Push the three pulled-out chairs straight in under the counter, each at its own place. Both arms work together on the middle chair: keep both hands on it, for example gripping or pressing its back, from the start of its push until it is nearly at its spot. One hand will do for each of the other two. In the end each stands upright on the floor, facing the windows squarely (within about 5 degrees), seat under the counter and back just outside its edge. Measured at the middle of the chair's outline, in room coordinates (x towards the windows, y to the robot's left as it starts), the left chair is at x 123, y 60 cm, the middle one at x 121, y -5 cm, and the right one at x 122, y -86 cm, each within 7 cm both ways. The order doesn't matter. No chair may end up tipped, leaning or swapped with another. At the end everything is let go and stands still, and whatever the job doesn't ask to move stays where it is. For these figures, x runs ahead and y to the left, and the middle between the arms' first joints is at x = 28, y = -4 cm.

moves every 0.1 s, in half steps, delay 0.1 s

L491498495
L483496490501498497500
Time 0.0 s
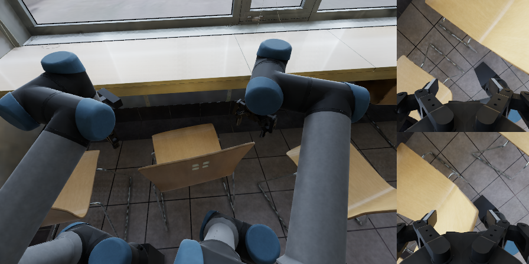C550 R542627357499600500577501436085 L416628349498600499577501436085

L458488475502492495500
L442484464501488493500
L412476445502484490500
L397474436503482488500
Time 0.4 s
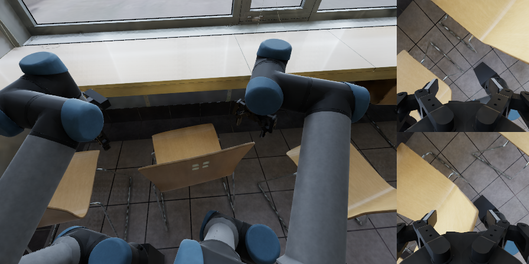C550 R542627357499600500577501436085 L409626344501600500580499440085

L380468422505478487500
L378468419506476489500
L378466412509474490500
L381466411509474490500
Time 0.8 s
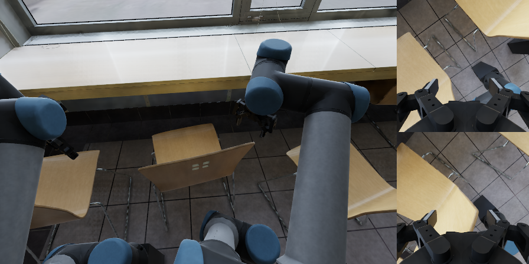C550 R542627357499600500577501436085 L387620331509600504587495451085

L383464405509474491500
L387464404510474493500
L389466398511472495500
L391468398514472496500
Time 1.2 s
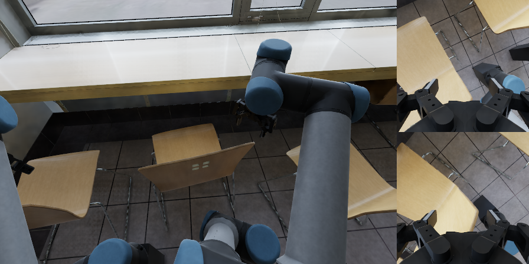C550 R542627357499600500577501436085 L366613314512598513594493466085

L393474392514470498500
L395480392517470499500
L397494388521468504500
L397506386525468506500
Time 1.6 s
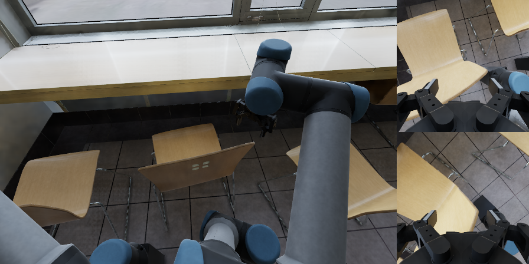C550 R542627357499600500577501436085 L347608295509597524599495484085

L402534388532468512500
L406554393534468513500
L418590414537470514500
L424610433537474514500
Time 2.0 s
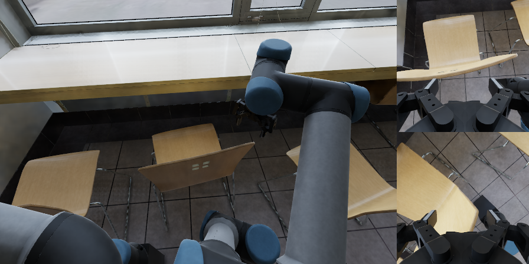C550 R542627357499600500577501436085 L329614275495590544600504504085

L440636463535482510500
L448644482535486509500
L461652506532492503500
L466652517529494502500
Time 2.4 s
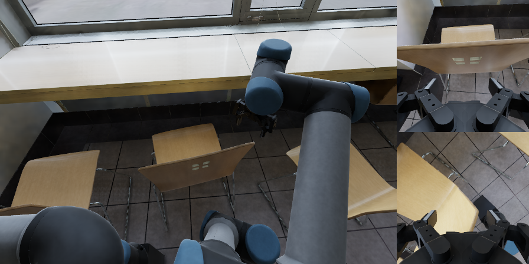C550 R542627357499600500577501436085 L318637269483577561598509517085

L474652531526500499500
L476652535525500498500
L481652541524502496500
L484652542524502496500
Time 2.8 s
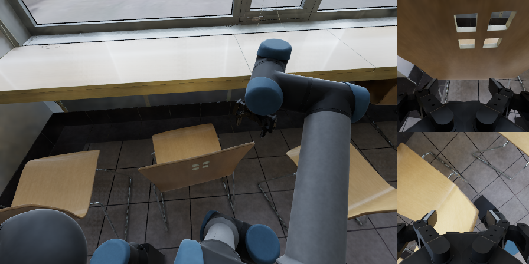C550 R542627357499600500577501436085 L313664274482566573598506519085

L489646544523504497500
L490640542523504497500
L494618536518504496500
L498600529515504495500
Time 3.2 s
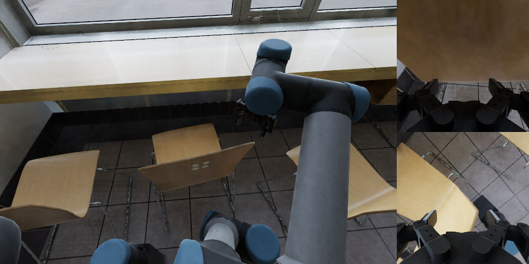C550 R542627357499600500577501436085 L310689281484555582598503517085

L500566520509502496500
L502546514507502497500
L502520505
L504512505
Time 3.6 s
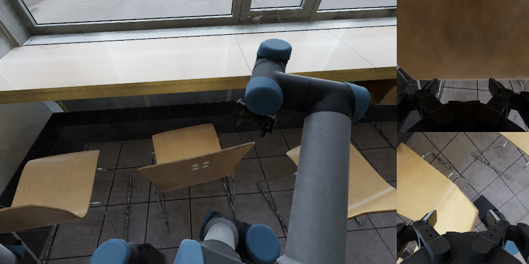C550 R542627357499600500577501436085 L309700285486550585599501516085

L504504500
L503504501
L504504500
L503504501
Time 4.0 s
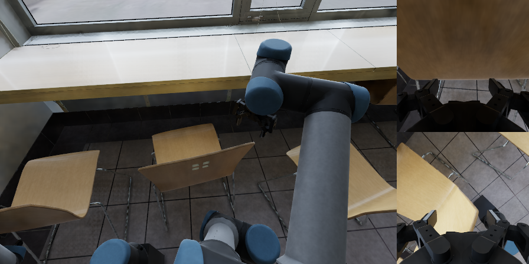C550 R542627357499600500577501436085 L309701285486550586599500516085

hold
hold
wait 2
L501500506
L499500513
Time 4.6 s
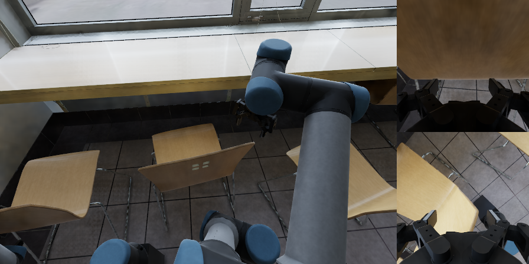C550 R542627357499600500577501436085 L309701285486550586599500516085

L498500534
L495500548
L492500561
L491502559
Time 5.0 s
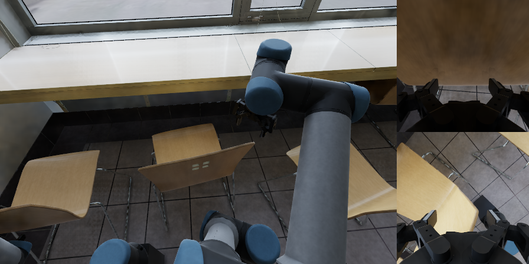C550 R542627357499600500577501436085 L309701291486550586599500516085

L489502549
L500500500
L500500500
L506496469
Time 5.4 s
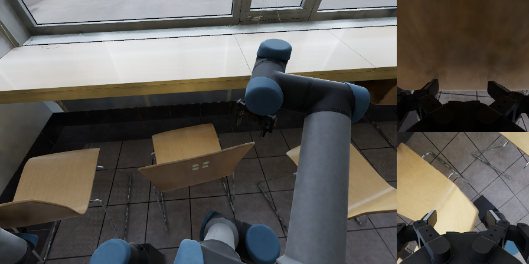C550 R542627357499600500577501436085 L308701296487550586599500516085

L501498493
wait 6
L498498505
L497500512
L494500531
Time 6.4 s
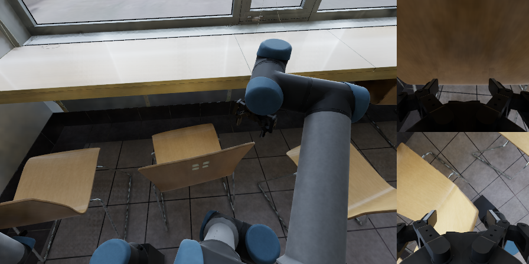C550 R542627357499600500577501436085 L308701295486550586599500516085

L493502543
L491502548
L490504542
L484502538500504500500
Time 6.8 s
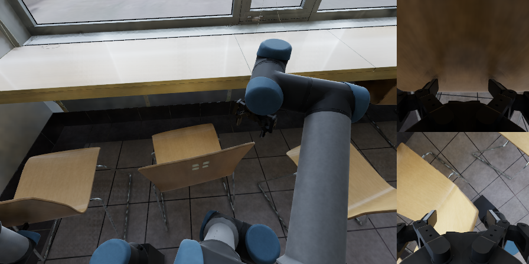C550 R542627357499600500577501436085 L307701301486550586599500516085

L481502535
L474500540501506502500
L473500543500506500500
L470500546500508500500
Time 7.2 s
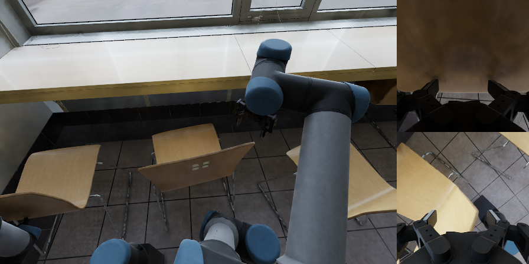C550 R542627357499600500577501436085 L303701308488550586599500514085

L472500545500506500500
L474502549500506500500
L474500549500506500500
L474500549500506500500
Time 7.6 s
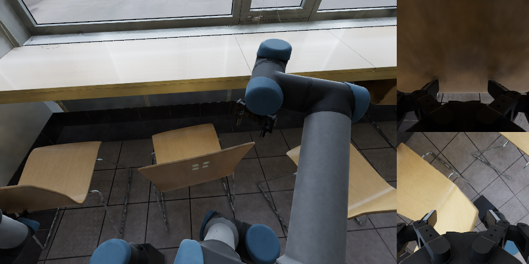C550 R542627357499600500577501436085 L298701316491550586600501510085

L476500548500506500500
L478502549500506500500
L479502551500506500500
L479502551500506500500
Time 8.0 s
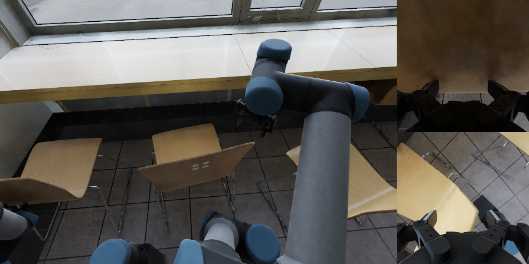C550 R542627357499600500577501436085 L294701324494550586600501506085

L479500551500506500500
L479500551502506499500
L482500552502506499500
L482502554
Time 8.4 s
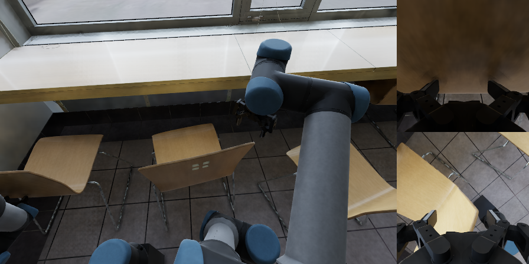C550 R542627357499600500577501436085 L290700332497550587600501503085

L485500555500506500500
L485500555
L487500554500506500500
L490502555
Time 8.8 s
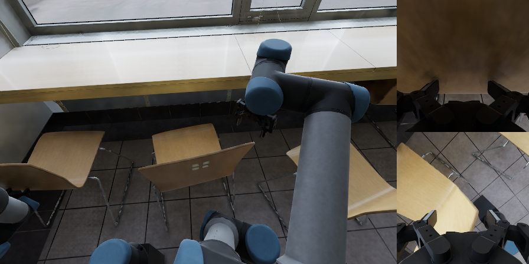C550 R542627357499600500577501436085 L288700341499550587600501500085

L490502555500504500500
L492502556499504498500
L492500556
L494500555500504500500
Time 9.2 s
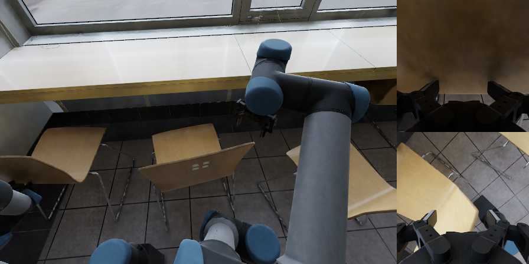C550 R542627357499600500577501436085 L286700350501550587600501498085

L494502555
L497502556500504500500
L499502557
L501500556
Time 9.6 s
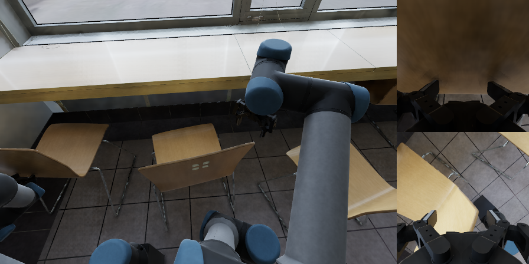C550 R542627357499600500577501436085 L285700360503550587600501497085

L501502556500502500500
L501500556
L504502557
L506500557
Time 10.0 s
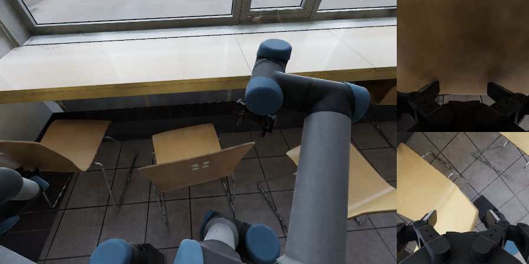C550 R542627357499600500577501436085 L285700369503550586600500496085

L507502554
L506500543
L506502532
L504500518
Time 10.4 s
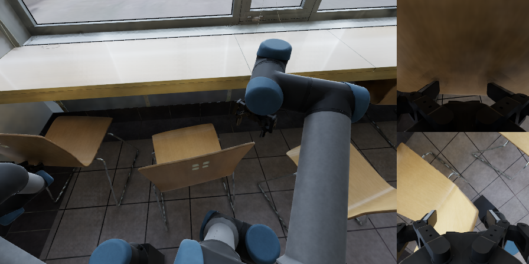C550 R542627357499600500577501436085 L286700377503550586600500496085

L502502510
L502500504
L502500504
L502500504
L502500504
L502500504
L502500504
L505500511
L506500517
L510500528
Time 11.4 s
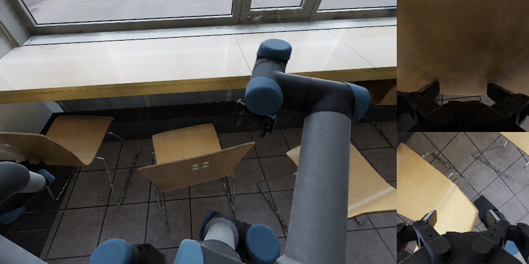C550 R542627357499600500577501436085 L286700378503550586600500496085

L514500536
L519502546
L518502551
L520502555502498499500
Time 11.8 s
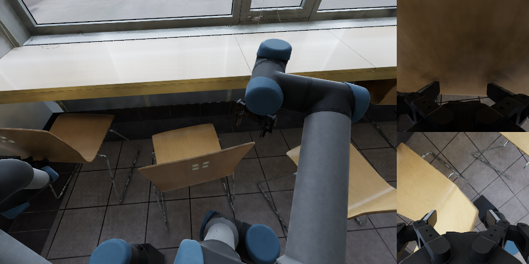C550 R542627357499600500577501436085 L288701384503550586600500496085

L522500554
L523502556
L522502554500498500500
L522502554
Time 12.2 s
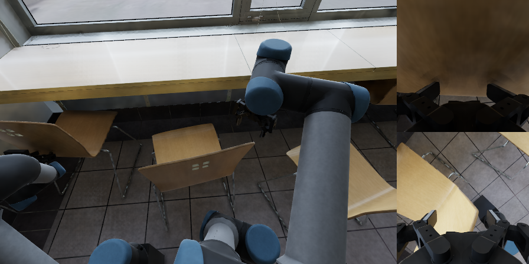C550 R542627357499600500577501436085 L292701393502550587600500497085

L524502553
L524502553500498500500
L524502553
L524500553500496500500
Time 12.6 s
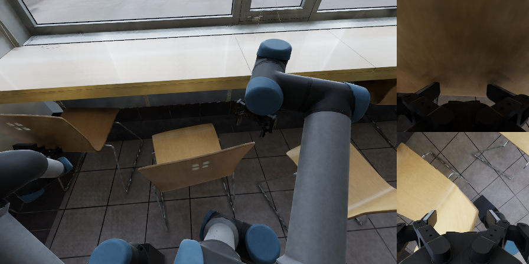C550 R542627357499600500577501436085 L295701402500550587600500499085

L522502554
L524500555500496500500
L522502554
L524500553500496500500
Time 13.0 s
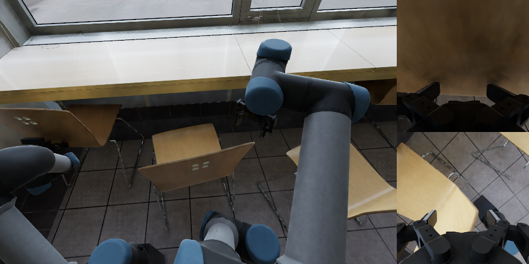C550 R542627357499600500577501436085 L299701410498550587600500502085

L522500554
L523500556502496499500
L521500556
L520502555
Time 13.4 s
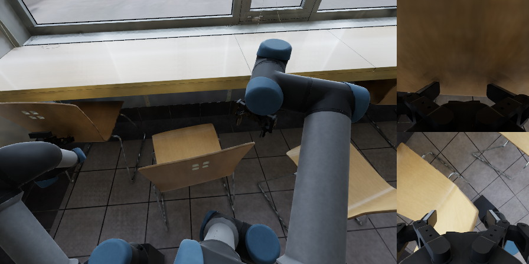C550 R542627357499600500577501436085 L303701419496550587600500504085

L520500555500498500500
L518502555
L518500555
L516502556500498500500
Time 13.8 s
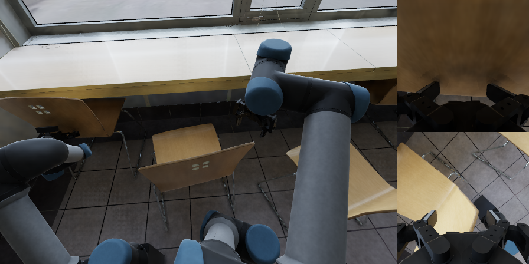C550 R542627357499600500577501436085 L305701428495550587600500506085

L516502554
L515502557
L514500555500498500500
L513500558
